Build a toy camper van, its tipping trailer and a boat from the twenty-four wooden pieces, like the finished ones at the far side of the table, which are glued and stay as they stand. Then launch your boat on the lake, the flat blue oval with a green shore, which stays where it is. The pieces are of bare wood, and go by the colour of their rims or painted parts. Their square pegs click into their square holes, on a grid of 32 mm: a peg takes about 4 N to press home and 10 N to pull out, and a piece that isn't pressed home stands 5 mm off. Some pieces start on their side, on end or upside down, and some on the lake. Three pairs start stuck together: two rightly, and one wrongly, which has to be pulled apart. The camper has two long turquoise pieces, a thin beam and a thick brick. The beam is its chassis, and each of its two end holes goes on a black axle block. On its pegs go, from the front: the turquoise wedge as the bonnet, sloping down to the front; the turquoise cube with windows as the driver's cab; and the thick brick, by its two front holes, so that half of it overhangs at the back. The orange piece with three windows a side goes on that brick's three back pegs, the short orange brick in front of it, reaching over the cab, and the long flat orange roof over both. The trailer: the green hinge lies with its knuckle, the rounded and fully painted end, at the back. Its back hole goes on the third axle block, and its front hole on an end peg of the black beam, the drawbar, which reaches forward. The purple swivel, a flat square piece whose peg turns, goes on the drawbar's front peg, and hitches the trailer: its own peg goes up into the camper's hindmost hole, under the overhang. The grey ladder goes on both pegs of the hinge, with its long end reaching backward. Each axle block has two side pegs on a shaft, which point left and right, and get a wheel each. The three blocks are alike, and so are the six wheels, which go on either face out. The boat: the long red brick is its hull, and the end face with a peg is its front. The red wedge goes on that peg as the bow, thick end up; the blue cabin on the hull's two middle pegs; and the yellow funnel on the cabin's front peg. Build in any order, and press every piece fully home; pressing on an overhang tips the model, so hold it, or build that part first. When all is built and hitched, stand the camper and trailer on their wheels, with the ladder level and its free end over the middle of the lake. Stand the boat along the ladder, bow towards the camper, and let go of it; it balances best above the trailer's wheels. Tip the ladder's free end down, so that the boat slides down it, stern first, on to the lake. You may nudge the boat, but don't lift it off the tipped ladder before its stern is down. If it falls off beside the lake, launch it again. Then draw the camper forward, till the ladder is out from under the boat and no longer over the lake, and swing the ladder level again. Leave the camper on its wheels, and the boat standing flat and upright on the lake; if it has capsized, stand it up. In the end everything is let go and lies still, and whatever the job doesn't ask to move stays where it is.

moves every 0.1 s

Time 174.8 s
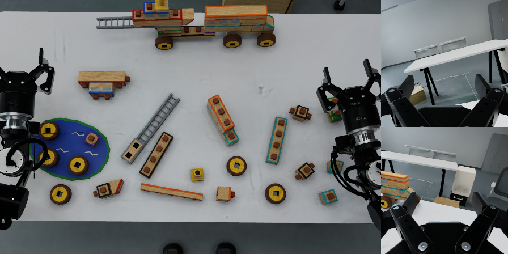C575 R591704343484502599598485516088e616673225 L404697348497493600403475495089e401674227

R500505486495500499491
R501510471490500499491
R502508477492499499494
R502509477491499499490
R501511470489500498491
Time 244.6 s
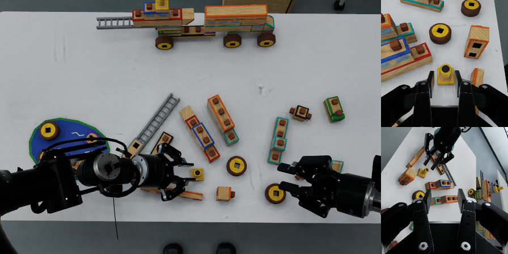C575 R548698274419549531483429568046e628626215 L503740280570571508489499599033e415652256

L514514499
L511511499
L507507500
L505505500
L503503500500501500466
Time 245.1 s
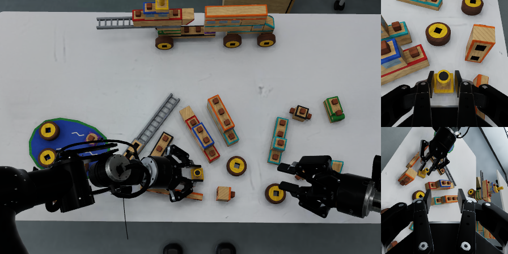C575 R548698274419549531483429568046e628626215 L508744280570571508490500599026e419656257

L502501500500501500466
L500500500500500500480
L500500500500500500483
L500500500500500500483
L500500500500500500483
L500485501
L500471501
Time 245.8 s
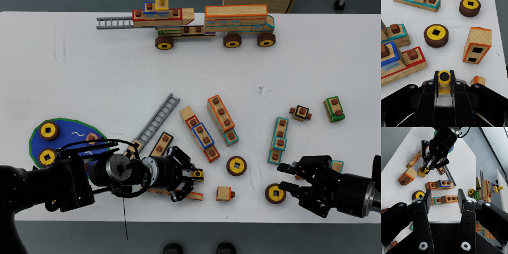C575 R548698274419549531483429568046e628626215 L508741279570571507490501600018e419654257

L500457511501495500490
L500451519501491500490
L501450527501488499490
L501453532501485500490
L501469534501484500490
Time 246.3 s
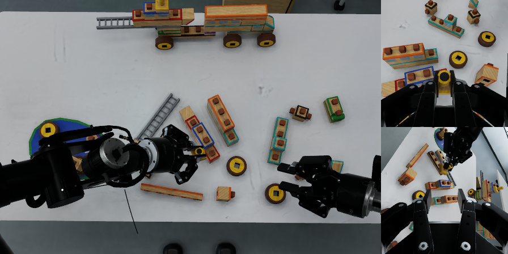C575 R548698274419549531483429568046e628626215 L508719291567571521469501595018e415643257

L502481534501486500490
L501492525500490500490
L502500521501492499490e506508503
L501509519500493500490
L501511515499494500490
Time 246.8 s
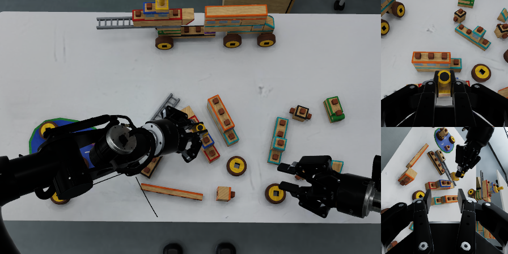C575 R548698274419549531483429568046e628626215 L509718304562571533453500588018e418645259

L502508513500496500490
L502506509500497500490
L501507505
L501507502
L500508501
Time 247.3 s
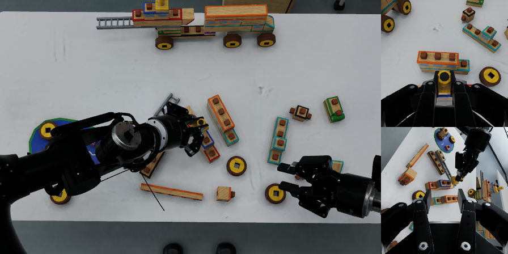C575 R548698274419549531483429568046e628626215 L509721307561571535450500587018e420647260

L500508501500499500490
L500508501
L500507500
L500504500
L500502500
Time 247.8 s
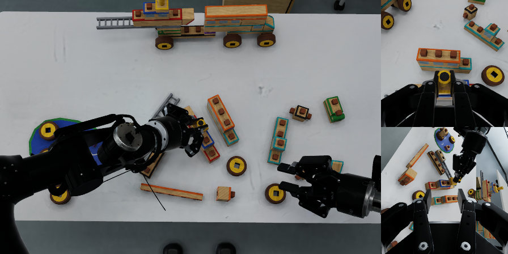C575 R548698274419549531483429568046e628626215 L509724308560571536449500586018e421649260

hold
hold
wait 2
L500502499500500499490
L500502498499500498490
L499504498
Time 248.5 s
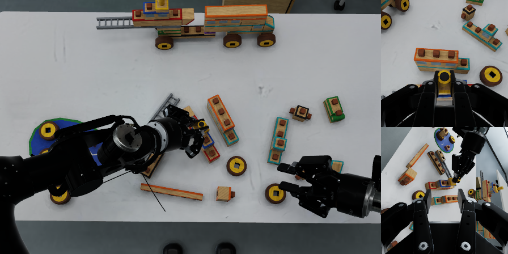C575 R548698274419549531483429568046e628626215 L509725307562570535450501586018e421650259

L498504501
L498505501
L499504500
L500504499
L500505500
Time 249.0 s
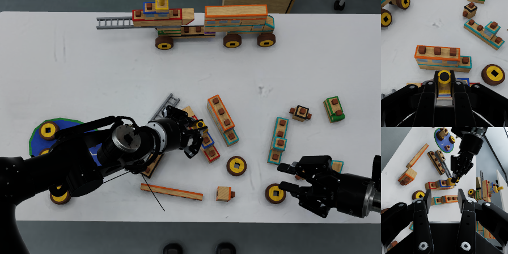C575 R548698274419549531483429568046e628626215 L509727307562570535449501586018e421651259

L500504500
hold
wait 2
L500502499
L500505499
L499507498
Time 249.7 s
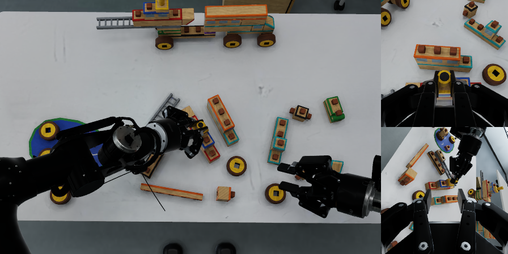C575 R548698274419549531483429568046e628626215 L509728307562570536449501586018e421652259

L497508497499500501490
L498505498
L498505498
L498505498
L498504498
L498504497
L498505497
L497505498
L498504497
L498504497
L497505497
L497505497
L498504497
L498504497
L497505497
R504508501500501491500 L497505497499500502516
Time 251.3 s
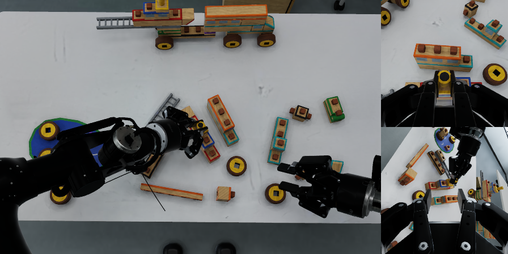C575 R548699274420552531481430569046e628626215 L509729308562570536449501586019e421652259

R509515502499501483500 L498504497499500502516
R509513503500501482500 L498503498499500501512
R509514504501501482500 L499500501
R509515503501501481500
R508515502500501481500
